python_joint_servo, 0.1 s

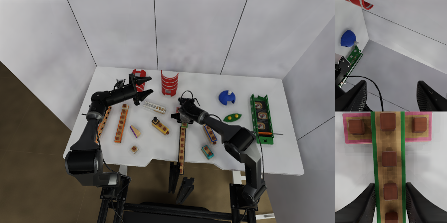R joints 47 119 -93 -15 60 56, 338 -12 47, 25 -1 -97, -3 -100 1, 31. L joints 7 80 -60 -88 61 -7, 371 163 297, 57 -81 -17, 40 9 91, 55. Camera -149 49 993, 49 3 -87, 7 -100 1
right.servo_j([0.815, 2.077, -1.616, -0.256, 1.043, 0.976])
right.gripper.move(0.031)
left.servo_j([0.126, 1.393, -1.044, -1.541, 1.059, -0.123])
left.gripper.move(0.055)

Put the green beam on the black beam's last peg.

right.servo_j([0.820, 2.073, -1.605, -0.258, 1.039, 0.976])
right.gripper.move(0.000)
